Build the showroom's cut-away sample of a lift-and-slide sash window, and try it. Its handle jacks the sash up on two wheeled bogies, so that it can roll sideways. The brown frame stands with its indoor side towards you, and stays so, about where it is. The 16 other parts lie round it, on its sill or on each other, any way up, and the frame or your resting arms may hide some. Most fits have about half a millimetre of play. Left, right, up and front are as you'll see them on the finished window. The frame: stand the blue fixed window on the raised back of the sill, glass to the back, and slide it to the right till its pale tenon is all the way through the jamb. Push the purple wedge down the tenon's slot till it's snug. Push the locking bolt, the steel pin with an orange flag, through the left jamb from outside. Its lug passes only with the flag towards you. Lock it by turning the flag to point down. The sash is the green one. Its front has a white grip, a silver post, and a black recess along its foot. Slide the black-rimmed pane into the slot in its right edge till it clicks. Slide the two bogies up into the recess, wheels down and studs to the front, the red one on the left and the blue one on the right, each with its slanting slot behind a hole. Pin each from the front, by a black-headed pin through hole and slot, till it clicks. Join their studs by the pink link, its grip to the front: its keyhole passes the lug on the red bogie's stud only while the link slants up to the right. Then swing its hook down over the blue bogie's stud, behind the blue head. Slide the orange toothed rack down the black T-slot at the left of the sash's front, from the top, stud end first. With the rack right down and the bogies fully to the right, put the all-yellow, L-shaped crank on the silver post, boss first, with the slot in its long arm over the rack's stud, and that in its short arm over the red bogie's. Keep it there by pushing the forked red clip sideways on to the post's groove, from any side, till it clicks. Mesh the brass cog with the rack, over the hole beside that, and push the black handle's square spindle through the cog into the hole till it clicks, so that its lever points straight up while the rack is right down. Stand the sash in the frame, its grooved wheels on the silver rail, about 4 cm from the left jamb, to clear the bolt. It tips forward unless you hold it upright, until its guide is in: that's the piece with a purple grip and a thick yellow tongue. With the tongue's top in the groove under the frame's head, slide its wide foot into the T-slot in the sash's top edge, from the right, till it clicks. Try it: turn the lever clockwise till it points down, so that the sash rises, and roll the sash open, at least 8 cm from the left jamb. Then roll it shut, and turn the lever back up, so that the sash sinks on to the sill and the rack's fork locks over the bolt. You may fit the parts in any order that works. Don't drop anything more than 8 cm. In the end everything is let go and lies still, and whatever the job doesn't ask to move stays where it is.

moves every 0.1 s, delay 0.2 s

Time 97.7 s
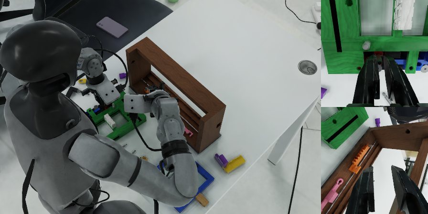C557 R494727415479564574499424565024e509702334 L458756421516597480420501440012e410694436

hold
hold
hold
L500492502
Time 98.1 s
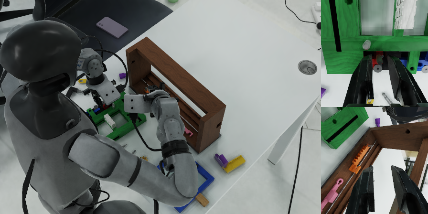C557 R494727415479564574499424565024e509702334 L458756421516597480420500439021e410694436

L498486503
L497478504
L496475504
L498482502
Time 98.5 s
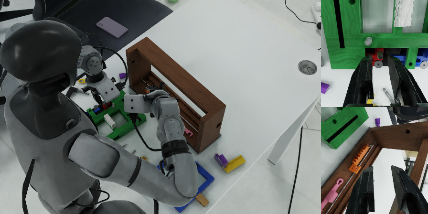C557 R494727415479564574499424565024e509702334 L457753422516597481420501440021e409692436

L499492500
hold
hold
hold
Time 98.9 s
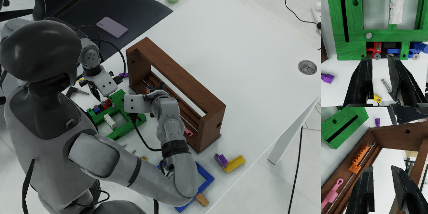C557 R494727415479564574499424565024e509702333 L457748423516597480420501440021e408689437

R511485495502505501500 L500488500501504500507
R522469490505510503500 L500477498501508500507
R529462492508514505500 L502475492502514499505
R529463498510515506500 L503481486501518500500
R522473502508511505500 L503489488501515500500
